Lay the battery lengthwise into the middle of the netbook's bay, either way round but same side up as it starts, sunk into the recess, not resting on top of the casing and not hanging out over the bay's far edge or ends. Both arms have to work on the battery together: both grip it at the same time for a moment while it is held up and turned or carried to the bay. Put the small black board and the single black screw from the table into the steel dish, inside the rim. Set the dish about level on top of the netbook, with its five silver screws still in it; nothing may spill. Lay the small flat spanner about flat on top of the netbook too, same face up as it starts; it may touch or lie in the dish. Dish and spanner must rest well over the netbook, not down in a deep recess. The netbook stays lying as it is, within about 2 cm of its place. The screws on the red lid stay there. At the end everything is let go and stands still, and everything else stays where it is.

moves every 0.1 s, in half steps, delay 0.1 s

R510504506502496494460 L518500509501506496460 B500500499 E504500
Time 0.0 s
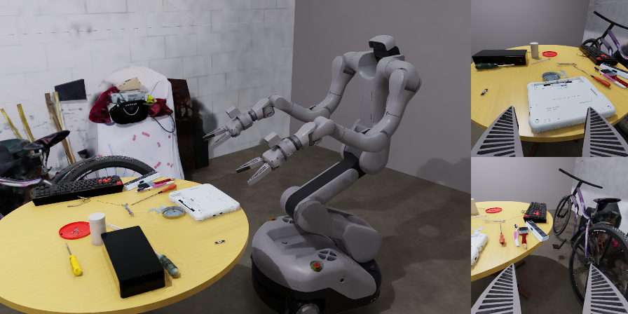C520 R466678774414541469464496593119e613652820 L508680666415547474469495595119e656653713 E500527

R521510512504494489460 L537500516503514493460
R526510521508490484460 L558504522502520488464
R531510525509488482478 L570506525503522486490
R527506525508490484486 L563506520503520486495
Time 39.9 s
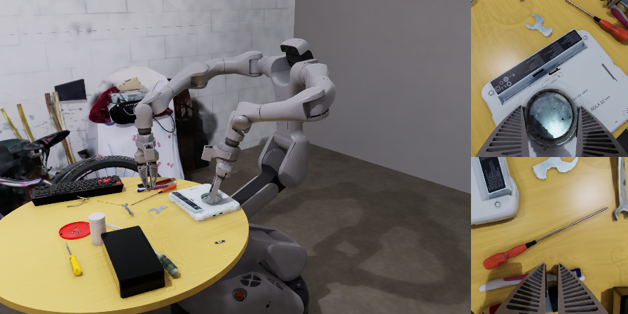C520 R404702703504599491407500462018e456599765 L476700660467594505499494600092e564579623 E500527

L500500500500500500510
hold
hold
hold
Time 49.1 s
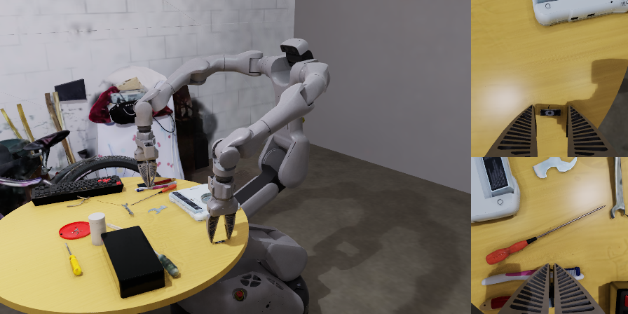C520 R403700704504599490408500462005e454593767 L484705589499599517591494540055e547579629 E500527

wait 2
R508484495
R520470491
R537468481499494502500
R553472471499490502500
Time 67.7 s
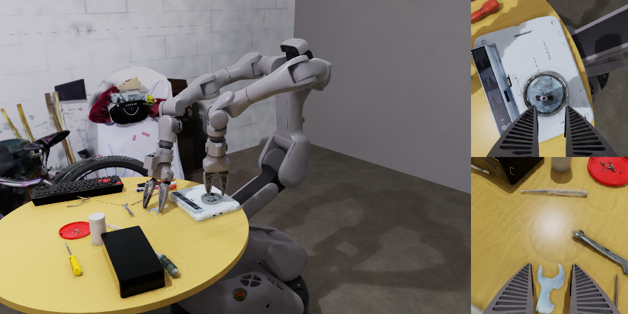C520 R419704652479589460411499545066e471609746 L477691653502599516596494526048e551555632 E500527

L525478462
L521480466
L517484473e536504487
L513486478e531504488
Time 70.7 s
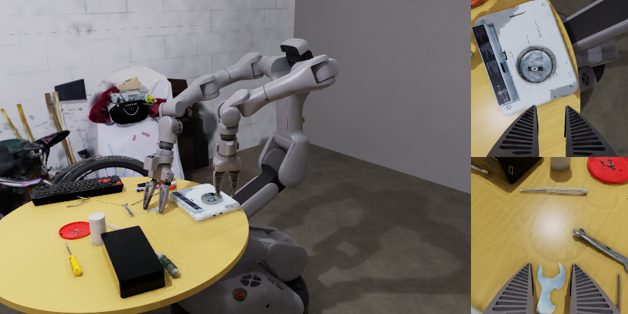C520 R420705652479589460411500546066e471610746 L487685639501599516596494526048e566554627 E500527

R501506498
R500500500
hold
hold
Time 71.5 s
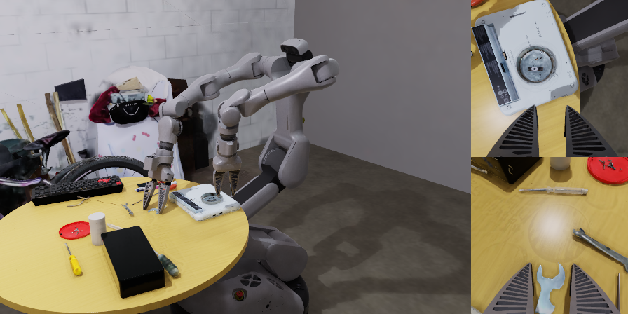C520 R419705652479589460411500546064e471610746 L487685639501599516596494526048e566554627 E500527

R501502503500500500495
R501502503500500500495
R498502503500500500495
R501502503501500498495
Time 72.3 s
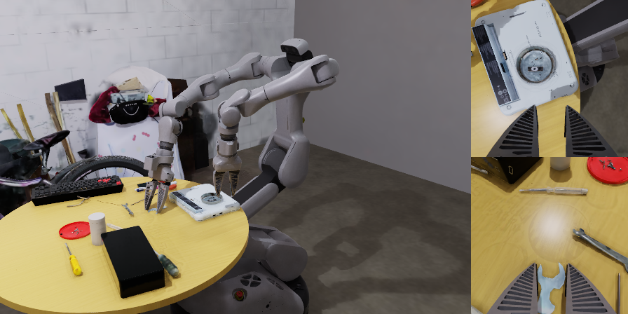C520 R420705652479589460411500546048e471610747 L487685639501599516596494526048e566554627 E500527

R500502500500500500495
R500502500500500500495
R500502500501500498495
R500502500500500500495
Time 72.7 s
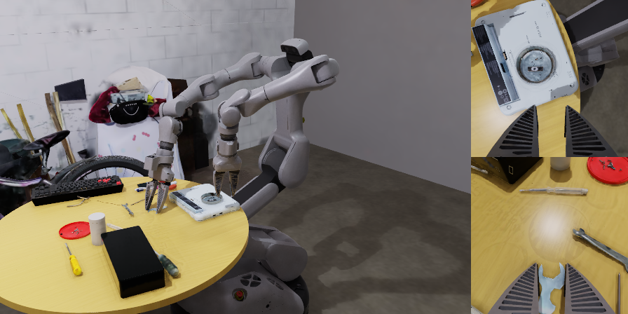C520 R420705652479589460411500547045e471610747 L487685639501599516596494526048e566554627 E500527

R500502500502500501509
R502496501
R500488500
R500474500
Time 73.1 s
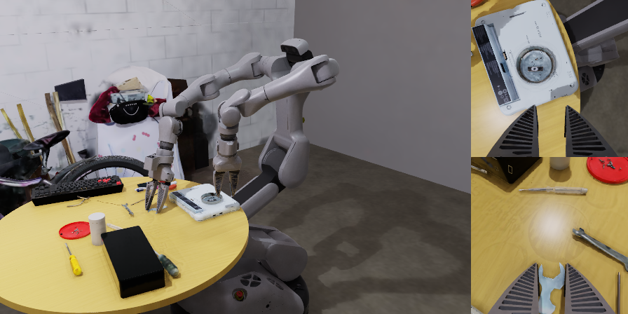C520 R420705652479589460412499547045e471610747 L487685639501599516596494526048e566554627 E500527

R498460496
R495470497
R495484497
R495492497
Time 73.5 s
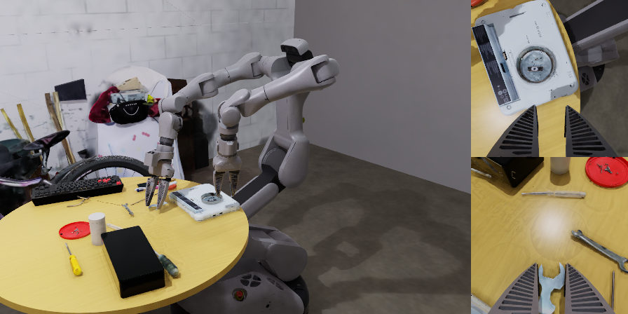C520 R420701653479589461412500547045e470608747 L487685639501599516596494526048e566554627 E500527

R498492496
R498494496
R498494496
R498496496
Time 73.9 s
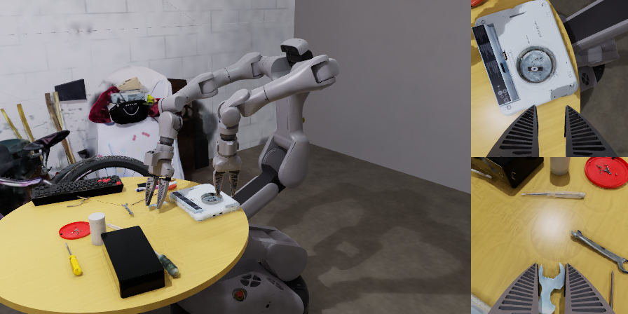C520 R420701653479589461412499547045e469608748 L487685639501599516596494526048e566554627 E500527

hold
hold
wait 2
R505484503
R509466508500496500500
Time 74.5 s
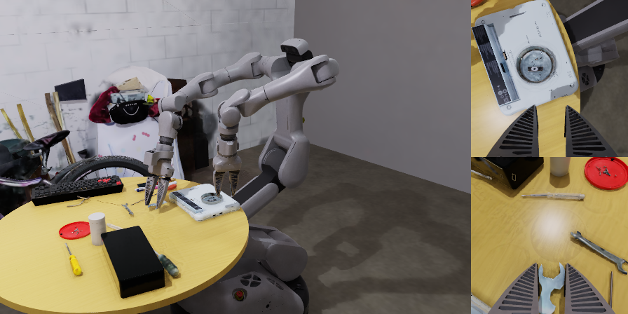C520 R420699652479589460412499547045e469608749 L487685639501599516596494526048e566554627 E500527

R526466527500492500500
R540470543500488500500
R543486552503488499500
R544498555503488499500
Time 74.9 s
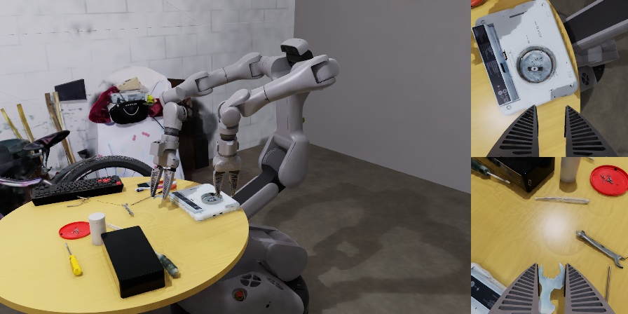C520 R426691656481589458409500541045e462609758 L487685639501599516596494526048e566554627 E500527

R552502553500486500500e470512573
R556506557500486500500e471506576
R527504540502492501500
R527502537502492501500
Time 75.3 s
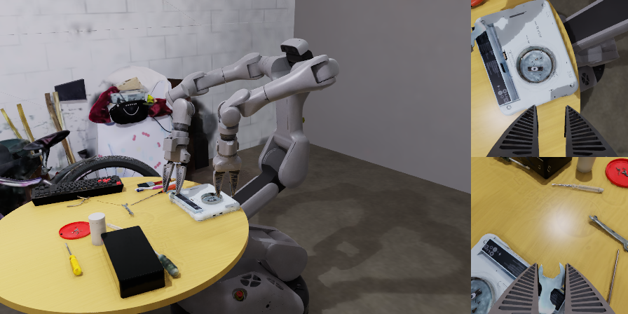C520 R437691666485589457405500532045e457611771 L487685639501599516596494526048e566554627 E500527

R546504544502488501500
R559510554501484498500
R536510538501490498500e488492544
R537512539501490498500e488490544
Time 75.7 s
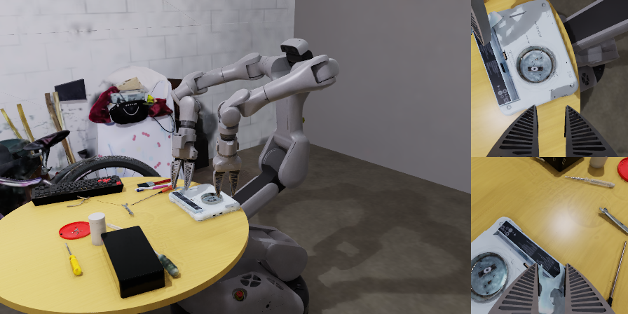C520 R445691674489589456403500524045e455612780 L487685639501599516596494526048e566554627 E500527

R540502538499490502500
R545508541500488500500
R529514529503492499500
R522520525503494499500
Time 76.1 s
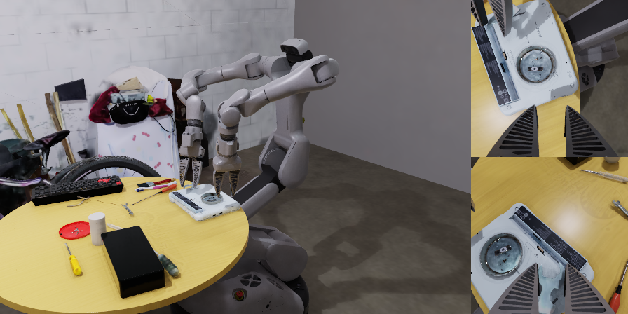C520 R452691680492589455401500517045e454611787 L487685639501599516596494526048e566554627 E500527

R522522525500494500500e496496526
R524524526e495494527
R514508515500496500500
R508506510
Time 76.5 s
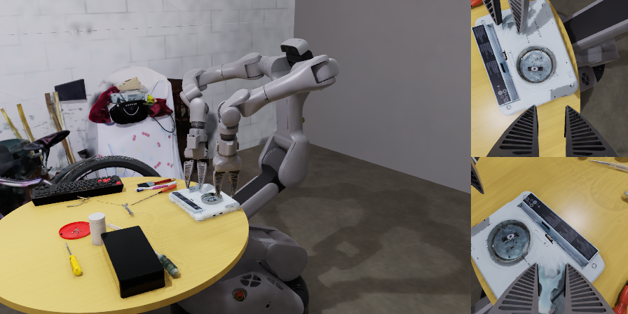C520 R457694684494589455401500514045e454611792 L487685639501599516596494526048e566554627 E500527

R505512508
R503518507
R504522505
R506522506
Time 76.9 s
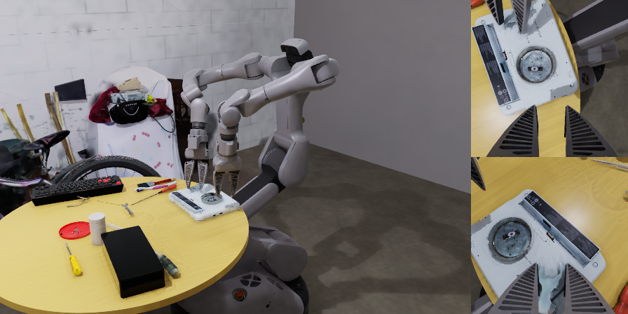C520 R458696685494589455401500513045e454611792 L487685639501599516596494526048e566554627 E500527

R504520505
R504516505
R504512505
R502508504e496494502
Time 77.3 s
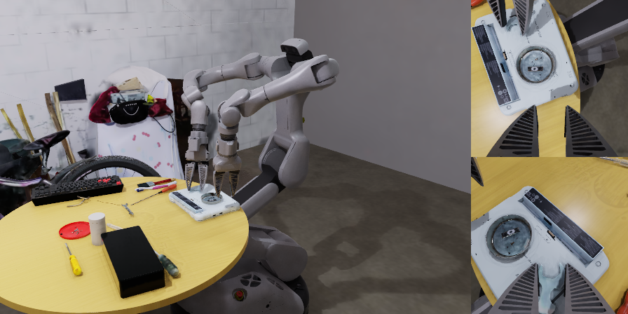C520 R458697685494589455401500512045e454612793 L487685639501599516596494526048e566554627 E500527

R502508504e496494502
hold
hold
hold
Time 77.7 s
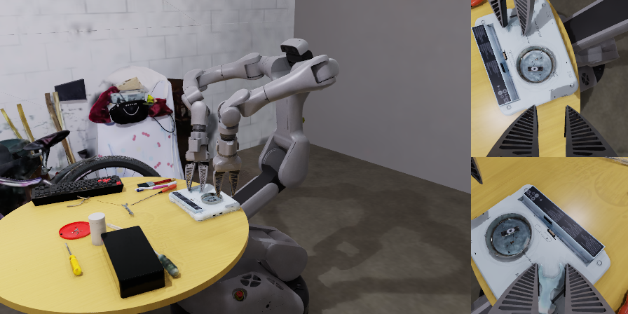C520 R458698685494589455401500513045e454611793 L487685639501599516596494526048e566554627 E500527

hold
hold
hold
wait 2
R500500500500500500517
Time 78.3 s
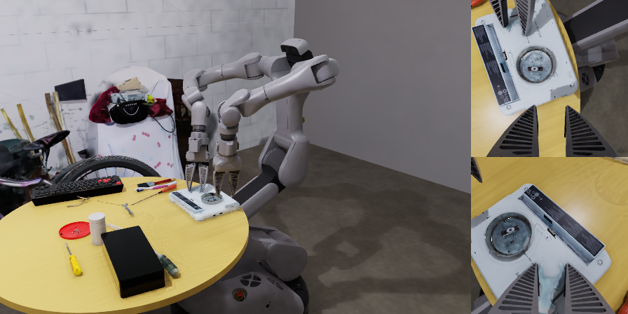C520 R458699686494589455401500513045e454611793 L487685639501599516596494526048e566554627 E500527

R500500500500500500517
R498500499500500500511
hold
hold
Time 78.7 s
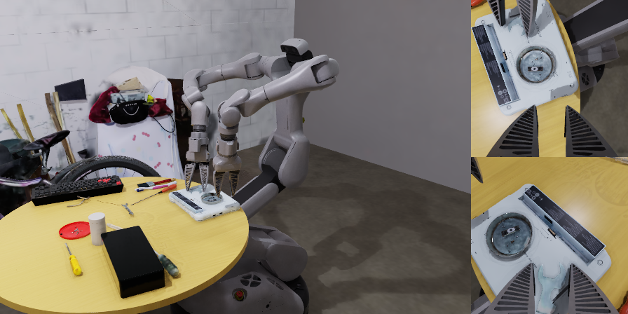C520 R458698686494589455401500512060e454611793 L487685639501599516596494526048e566554627 E500527

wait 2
R499484502
R502466501
R513432510
R526410518
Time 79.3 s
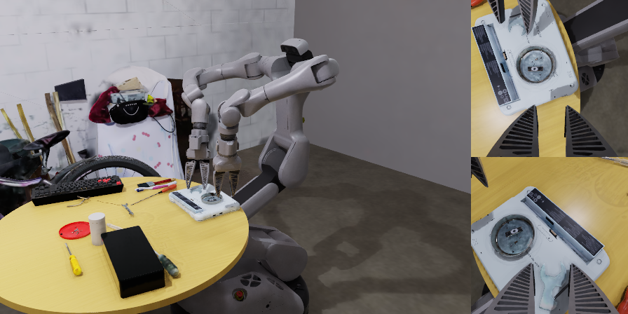C520 R460694686495589455401501513060e453609793 L487685639501599516596494526048e566554627 E500527

R523420516
R516438512
R506466506
R497484498e495484504
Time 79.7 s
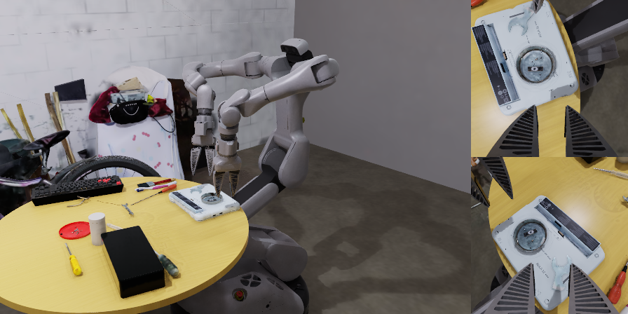C520 R465681690495589456401501512060e451602795 L487685639501599516596494526048e566554627 E500527

R497496498e496490502
R498496499
hold
hold
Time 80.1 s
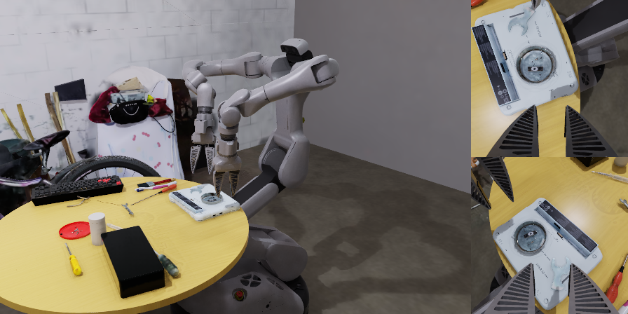C520 R465680690494589455401500513060e451601796 L487685639501599516596494526048e566554627 E500527

hold
hold
hold
hold
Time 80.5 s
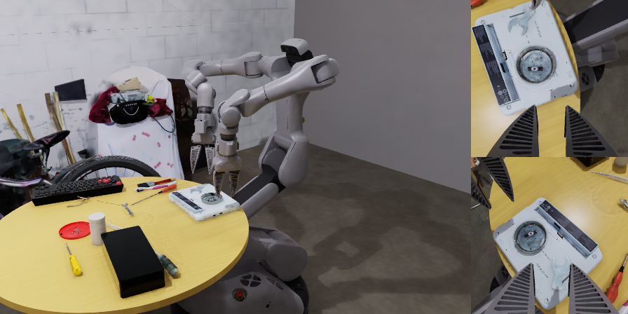C520 R465680690494589455401500513060e451601796 L487685639501599516596494526048e566554627 E500527

hold
hold
hold
hold
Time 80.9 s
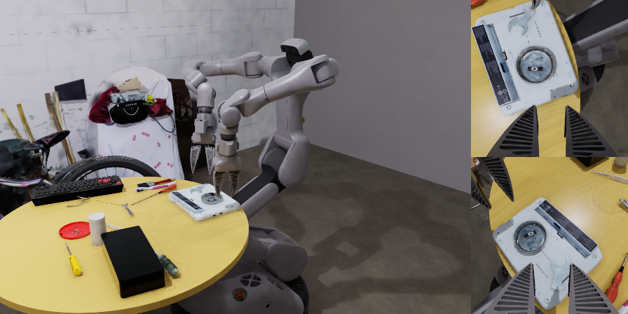C520 R465680690494589455401500513060e451601796 L487685639501599516596494526048e566554627 E500527

hold
hold
hold
hold
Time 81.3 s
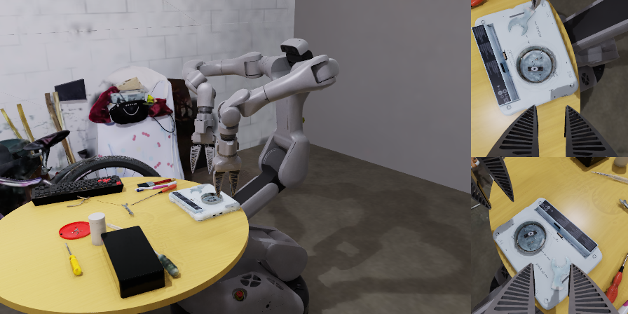C520 R465680690494589455401500513060e451601796 L487685639501599516596494526048e566554627 E500527

done
